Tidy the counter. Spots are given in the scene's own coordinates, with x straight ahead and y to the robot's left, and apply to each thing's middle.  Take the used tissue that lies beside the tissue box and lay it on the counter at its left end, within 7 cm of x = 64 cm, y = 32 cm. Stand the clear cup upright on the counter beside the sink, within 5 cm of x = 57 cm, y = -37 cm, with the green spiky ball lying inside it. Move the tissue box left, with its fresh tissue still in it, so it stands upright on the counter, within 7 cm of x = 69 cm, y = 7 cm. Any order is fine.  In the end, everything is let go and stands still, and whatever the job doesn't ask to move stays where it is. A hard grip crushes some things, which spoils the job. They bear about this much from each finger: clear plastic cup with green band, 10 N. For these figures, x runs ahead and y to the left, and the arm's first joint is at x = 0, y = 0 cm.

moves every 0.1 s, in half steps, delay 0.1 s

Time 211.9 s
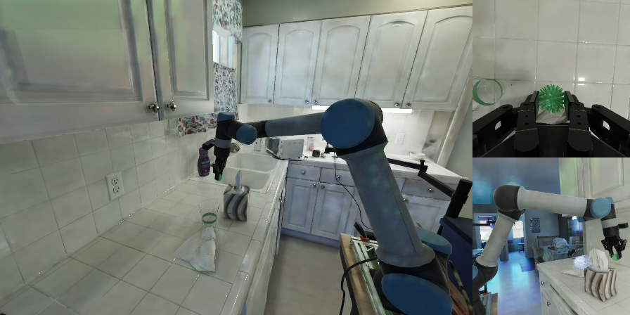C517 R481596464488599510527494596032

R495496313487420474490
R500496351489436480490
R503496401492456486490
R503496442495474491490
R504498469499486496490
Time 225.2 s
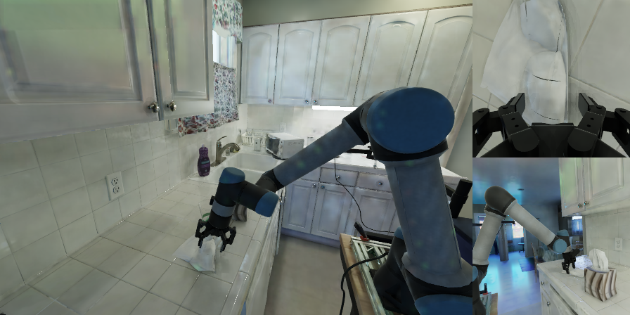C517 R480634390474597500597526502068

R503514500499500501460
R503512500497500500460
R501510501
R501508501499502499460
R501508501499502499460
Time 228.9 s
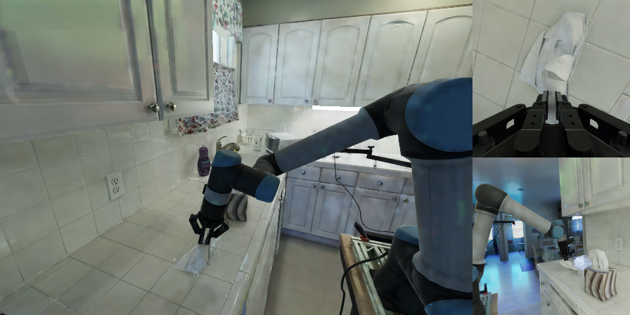C517 R476616377475597500597525502009

R497494500
hold
hold
hold
hold
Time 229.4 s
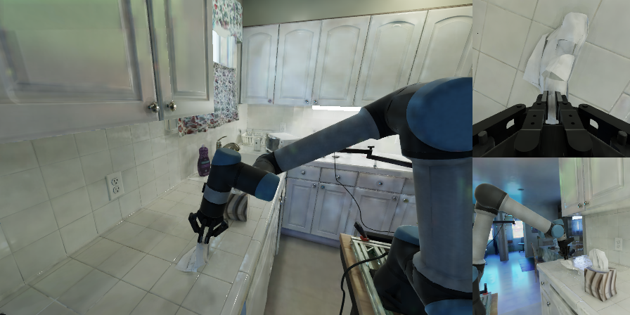C517 R476614377474597500597526502009

hold
hold
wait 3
R488504476
R453506412
R414512323
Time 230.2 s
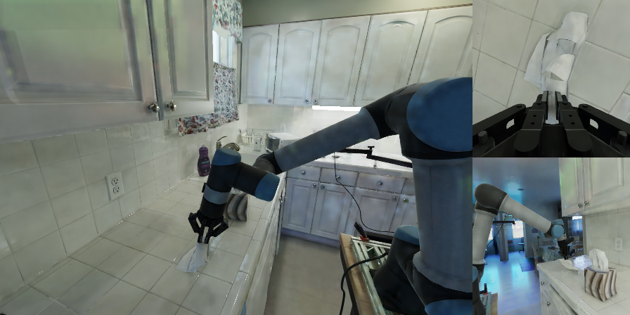C517 R476614376474597500597526502009

R387518239
R405518271
R415520248
R439520286
R458516342
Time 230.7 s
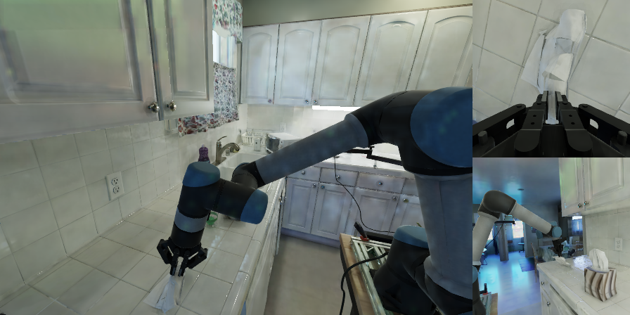C517 R462616345474597500597526502009

R476514396
R488510443
R495508472
R498508486
R499506493
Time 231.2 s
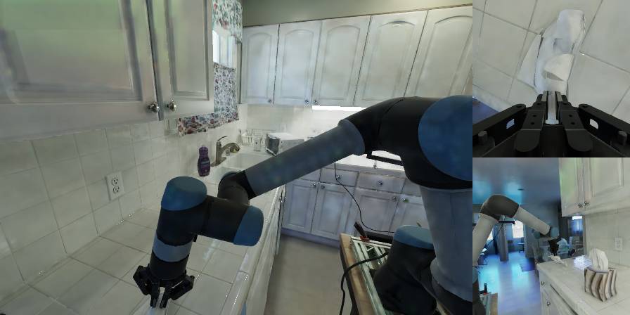C517 R458617329474597500596526502009

R500506497
R500504500
hold
hold
hold
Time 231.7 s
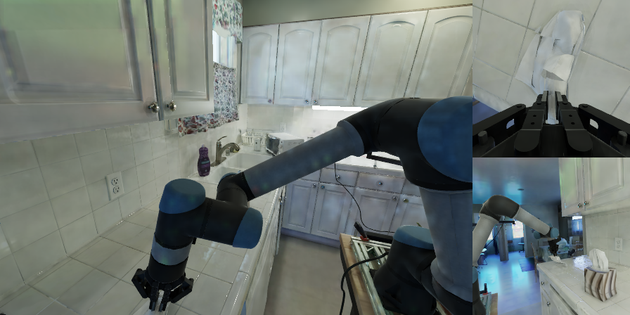C517 R458618329474597500597526502009

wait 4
R507508499
R513516493
R519524491
R524528488
R527532485
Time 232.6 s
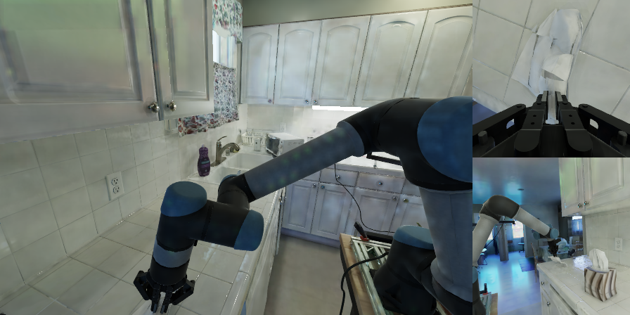C517 R459620328475597500597525502009

R529532484
R530532483
R530532483
R530530483
R530530483
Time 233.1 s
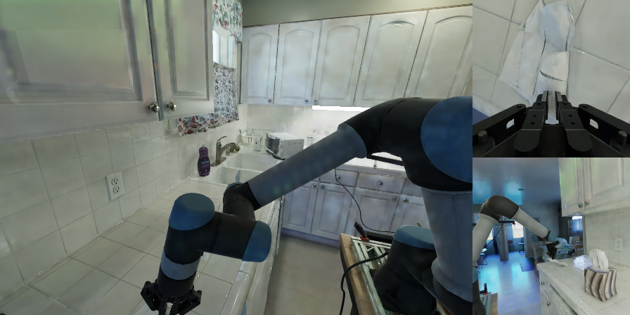C517 R463625327475597500597525502009

R530528483
R530528485
R530524488
R530522491
R524516494499500501514
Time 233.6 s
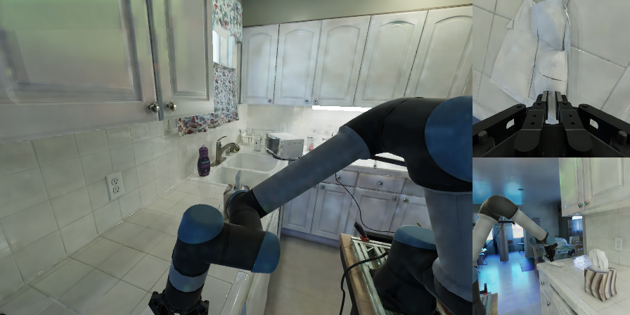C517 R467630325475597500597525502009

R517510495499500501508
R510506496499500501517
R506502495499500501517
R504500496500500500528
R503500497500500500518
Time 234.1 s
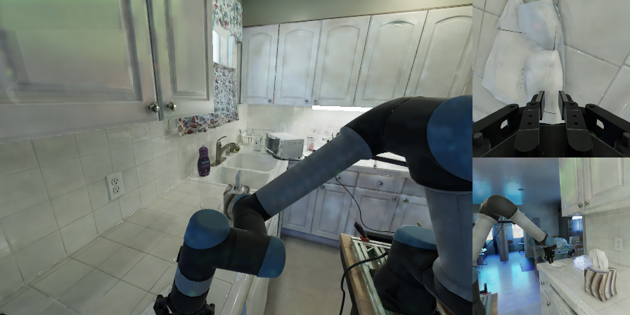C517 R470632324475597500597525502021

R503500497500500500540
R503500497500500500540
R502500496500500500537
R500498497500500500531
R499498499500500500523
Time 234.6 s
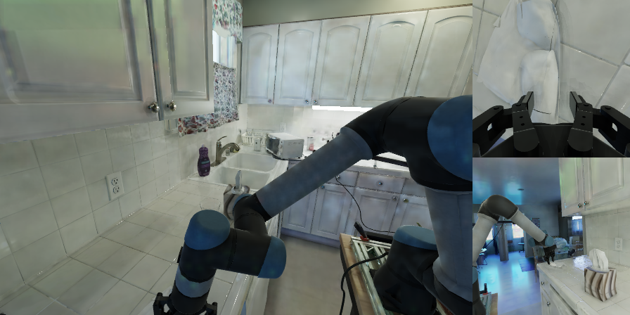C517 R470632324475597500597525502054

R500498500500500500508
hold
hold
hold
hold
